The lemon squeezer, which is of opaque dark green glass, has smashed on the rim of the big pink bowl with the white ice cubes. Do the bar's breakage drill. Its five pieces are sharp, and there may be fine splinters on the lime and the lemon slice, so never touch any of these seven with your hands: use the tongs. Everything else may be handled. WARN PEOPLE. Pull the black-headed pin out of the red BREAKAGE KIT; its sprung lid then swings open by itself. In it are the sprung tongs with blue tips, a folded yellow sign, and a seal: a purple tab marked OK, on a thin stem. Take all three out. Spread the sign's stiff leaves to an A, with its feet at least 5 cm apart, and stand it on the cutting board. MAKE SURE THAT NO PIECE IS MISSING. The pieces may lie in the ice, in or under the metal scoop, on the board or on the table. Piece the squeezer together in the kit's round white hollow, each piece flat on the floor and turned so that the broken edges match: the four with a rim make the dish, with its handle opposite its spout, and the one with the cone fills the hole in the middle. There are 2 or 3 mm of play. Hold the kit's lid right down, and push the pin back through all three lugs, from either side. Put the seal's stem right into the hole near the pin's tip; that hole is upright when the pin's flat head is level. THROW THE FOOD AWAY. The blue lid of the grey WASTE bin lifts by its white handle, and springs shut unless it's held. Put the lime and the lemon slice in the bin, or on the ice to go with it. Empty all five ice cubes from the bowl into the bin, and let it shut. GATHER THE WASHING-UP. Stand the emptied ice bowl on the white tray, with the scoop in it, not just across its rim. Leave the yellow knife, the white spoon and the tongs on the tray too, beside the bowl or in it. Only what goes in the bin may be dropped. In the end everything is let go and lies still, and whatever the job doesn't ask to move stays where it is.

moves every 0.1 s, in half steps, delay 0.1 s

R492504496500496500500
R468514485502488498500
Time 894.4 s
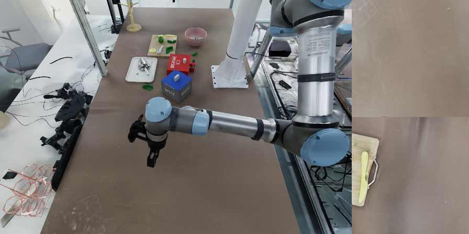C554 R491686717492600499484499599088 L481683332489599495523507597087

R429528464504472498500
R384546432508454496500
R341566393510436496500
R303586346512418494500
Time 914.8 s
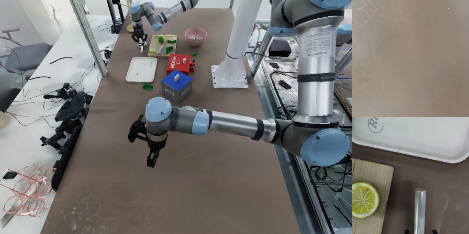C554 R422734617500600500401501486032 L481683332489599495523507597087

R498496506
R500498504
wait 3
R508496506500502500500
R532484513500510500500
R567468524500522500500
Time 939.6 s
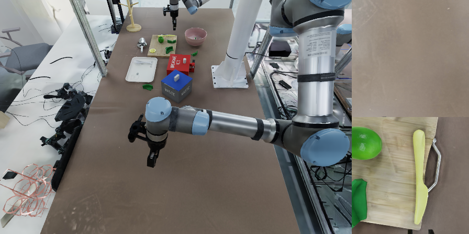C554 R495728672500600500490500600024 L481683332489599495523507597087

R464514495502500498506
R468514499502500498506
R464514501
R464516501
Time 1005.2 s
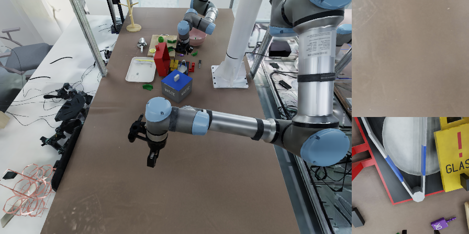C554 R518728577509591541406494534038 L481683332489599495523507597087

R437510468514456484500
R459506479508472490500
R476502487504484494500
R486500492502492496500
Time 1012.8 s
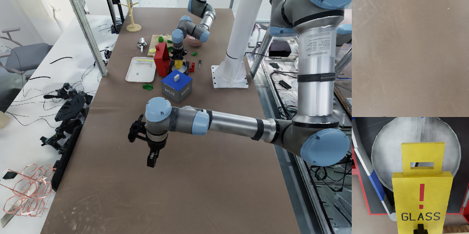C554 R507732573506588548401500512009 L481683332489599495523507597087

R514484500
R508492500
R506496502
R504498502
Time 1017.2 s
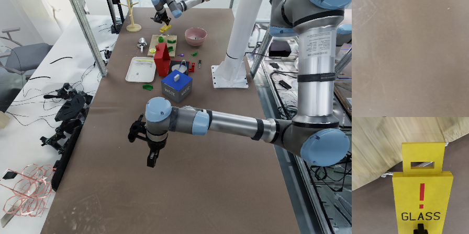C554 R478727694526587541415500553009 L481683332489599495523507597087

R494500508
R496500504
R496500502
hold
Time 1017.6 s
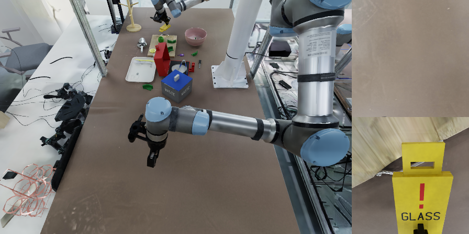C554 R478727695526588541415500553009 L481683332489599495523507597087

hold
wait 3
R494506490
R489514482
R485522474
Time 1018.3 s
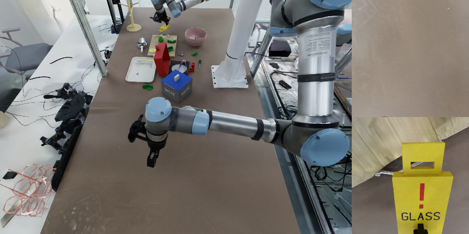C554 R477728695526588540416500554009 L481683332489599495523507597087

R487524472
R485528470
R485530470
R485532468
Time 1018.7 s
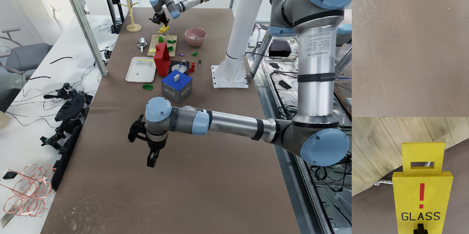C554 R475730693526588540416500554009 L481683332489599495523507597087

R483534467
R483536467498500500491
R487530472
R491530478502500498491
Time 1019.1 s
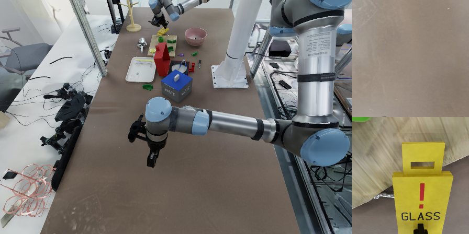C554 R473734689526588540416500554009 L481683332489599495523507597087

R496530484504500498491
R498516488514500492491
R498504490522498487491
R498490492527498483491
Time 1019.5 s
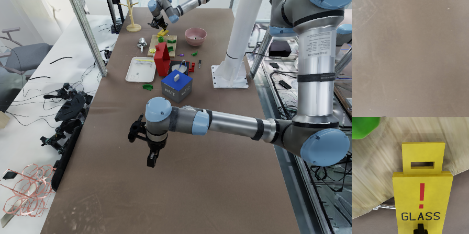C554 R472737687527587542416500554009 L481683332489599495523507597087

R498482492531498479491
R498476490533500479491
R498474490535500477491
R498472488535500477491
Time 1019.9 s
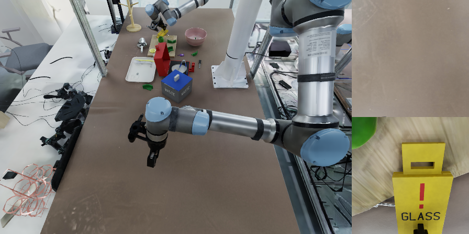C554 R471735686533579552415500553009 L481683332489599495523507597087

R496472486535500477491
R496474486535500477491
R496474484535500479491
R496474484535500479491
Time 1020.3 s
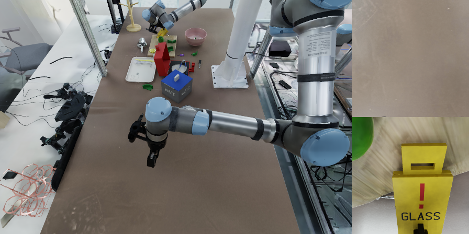C554 R470732685540567563416500554009 L481683332489599495523507597087

R493476482535500479491
R493476482535500477491
R493478480535500477491
R491478480535500477491
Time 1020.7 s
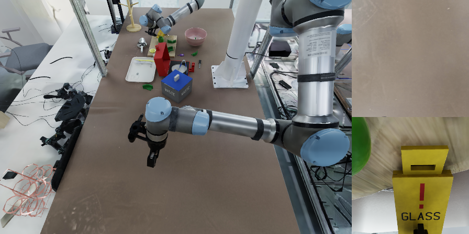C554 R469729683545553571416500554009 L481683332489599495523507597087

R491478478535498477491
R496472484522500485491
R500466488508502494491
R504466494498504500491
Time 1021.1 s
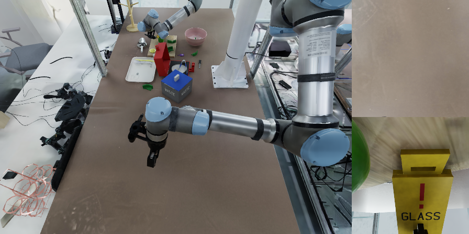C554 R468726681549540577416500554009 L481683332489599495523507597087

R510466500482506513491
R512466510469508521491
R516476514459510529491
R518484513451512534491
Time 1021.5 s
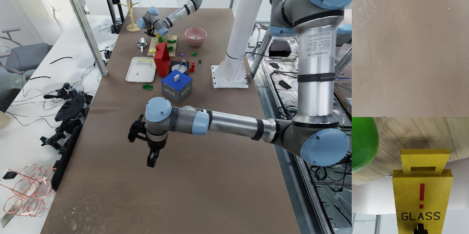C554 R468722680549546574417500556009 L481683332489599495523507597087

R518492511447512538491
R518496509447512538491
R518498505447512540491
R516498504447512540491
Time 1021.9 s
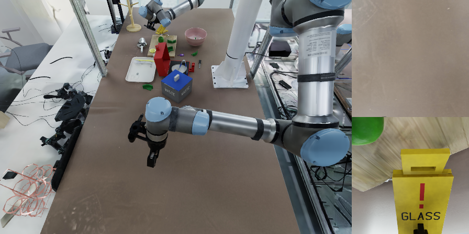C554 R470721682544567560420500560009 L481683332489599495523507597087

R514498500447512542491
R512500498447512542491
R510502494447512544491
R508504492447512544491
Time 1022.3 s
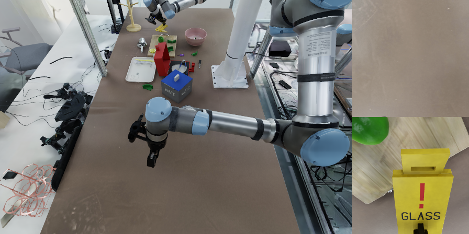C554 R472721682534585541423500564009 L481683332489599495523507597087

R506508488447512544491
R506510484449512544491
R501514482449510546491
R501516478451510546491
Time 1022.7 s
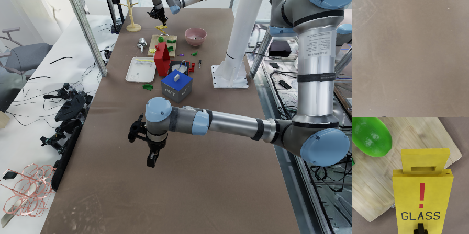C554 R472722681518596519426500567009 L481683332489599495523507597087

R497520476451510546491
R495522474451512546491
R493524472451512548491
R491528472451512548492
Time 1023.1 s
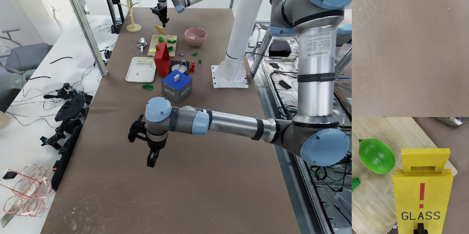C554 R471725678499600499429500570009 L481683332489599495523507597087

R491532470453512547492
R491534468455510545492
R493528474465508537492
R491526476467508533492
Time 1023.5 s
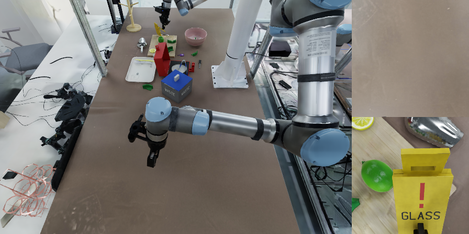C554 R469728674478596481432500574009 L481683332489599495523507597087

R491522478471508531491
R489522478473508529491
R491518482479506523491
R492518484481506521491
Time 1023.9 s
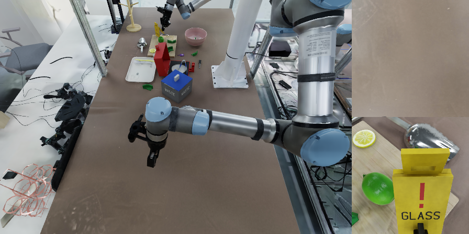C554 R467731671465589470435500576009 L481683332489599495523507597087

R492518486483504521492
R492518484483504519492
R492516484485504518492
R492516484484504516492
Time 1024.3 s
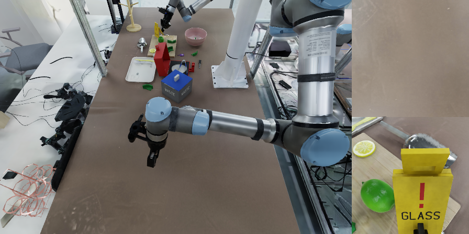C554 R466733670457583464436500577009 L481683332489599495523507597087

R494514486486504514492
R496514490490502512491
R498514492492502508492
R498514494496502506492
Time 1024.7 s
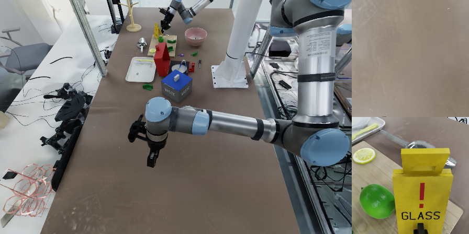C554 R464735668451578460438501578009 L481683332489599495523507597087

R500514496
R500514496
R500512498
R502512498498500502492
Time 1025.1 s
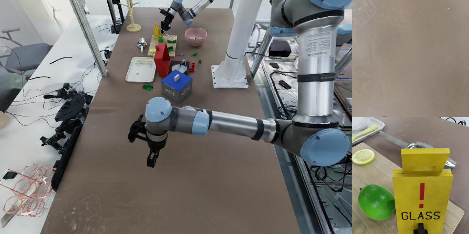C554 R464736668449576460438500579009 L481683332489599495523507597087

R502510498
R502508498
R502508498
R502508498
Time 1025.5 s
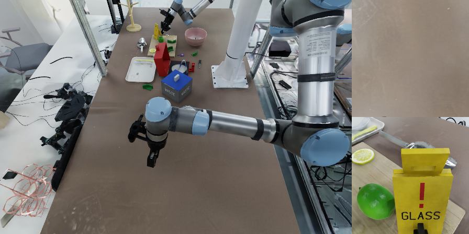C554 R464737668448575459438500579009 L481683332489599495523507597087

R502510498
R502510498
R502510498
R502510498
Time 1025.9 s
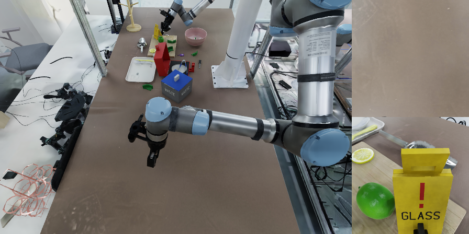C554 R464738668448575459438500579009 L481683332489599495523507597087

R502510498
R502510498
R502508498
R502506500
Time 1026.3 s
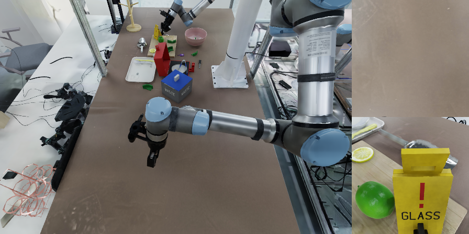C554 R464739667448575459438500579009 L481683332489599495523507597087

R502504500
hold
hold
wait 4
R502502500500500500518
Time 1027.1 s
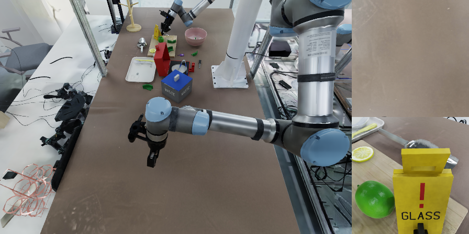C554 R464739667448575459438500579009 L481683332489599495523507597087

R502500500500500500518
R502500500500500500518
R500500500500500500518
R500500500500500500506
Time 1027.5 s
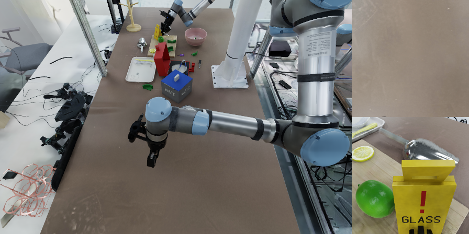C554 R464740667448575459438500578023 L481683332489599495523507597087

hold
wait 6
R504490506
R510480510
R516472516
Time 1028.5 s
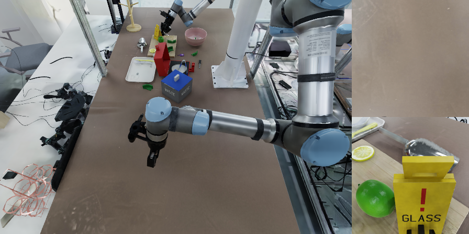C554 R464739667449575459438500578026 L481683332489599495523507597087

R523466519
R525464521
R521470519
R521472517
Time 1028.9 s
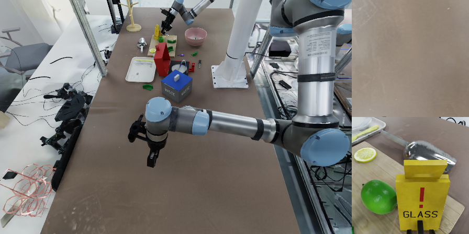C554 R467736669448575459438500578026 L481683332489599495523507597087

R519474517
R514480514
R510486510
R506490506
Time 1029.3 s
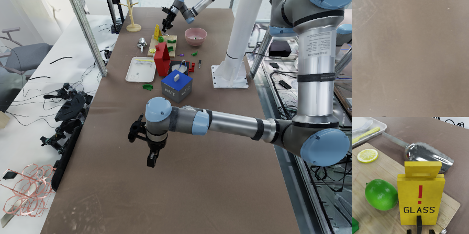C554 R469733671448575459438500578026 L481683332489599495523507597087

R504494504
R502498502
hold
hold
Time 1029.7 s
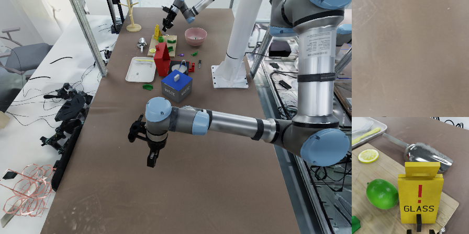C554 R469732671448575459438500578026 L481683332489599495523507597087

hold
R494508498498500502500
R492514494496500504500
R488520490494500506500
R488522486494500508500
R488522486494500508500
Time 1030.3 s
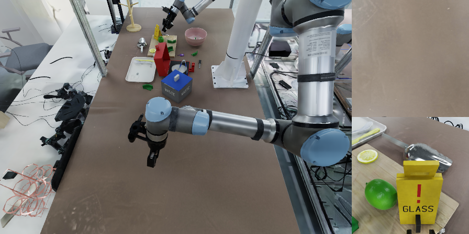C554 R469733671447574458438500579026 L481683332489599495523507597087

R490520488496500506500
R490518488496500506500
R490516490
R490516490
